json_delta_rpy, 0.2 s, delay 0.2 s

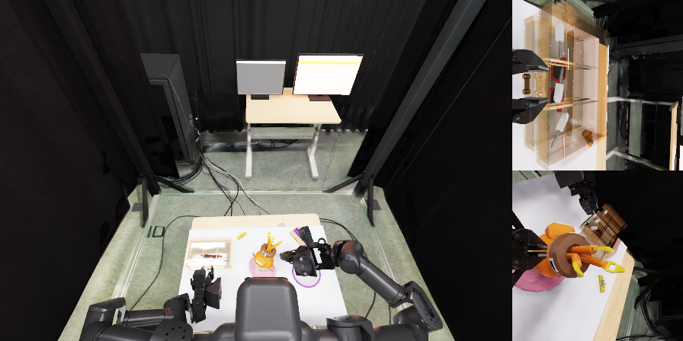R 358 -119 206, 27 75 -61, 68 -59 -43, 0. L 348 240 88, 89 1 -46, 1 -100 0, 32. Camera -42 38 1211, 68 -4 -73, -3 -100 2

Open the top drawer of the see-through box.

{"left": {"position": {"x": -11.4, "y": -0.6, "z": 0.6}, "grip": 0.19}}
